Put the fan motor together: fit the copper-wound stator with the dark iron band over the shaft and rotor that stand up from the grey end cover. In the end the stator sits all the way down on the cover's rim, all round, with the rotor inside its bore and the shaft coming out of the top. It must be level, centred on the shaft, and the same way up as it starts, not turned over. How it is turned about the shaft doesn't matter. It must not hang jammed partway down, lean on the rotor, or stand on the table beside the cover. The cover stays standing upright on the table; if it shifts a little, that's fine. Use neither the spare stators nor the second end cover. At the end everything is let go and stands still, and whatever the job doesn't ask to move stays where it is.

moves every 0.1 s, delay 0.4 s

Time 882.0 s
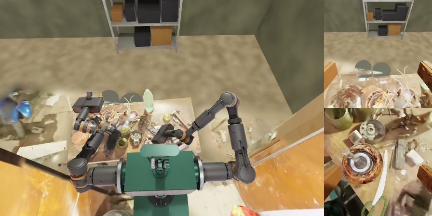C560 R486780360452582531555501584071e580679365 L396720404499539592600500502072e396760374

done
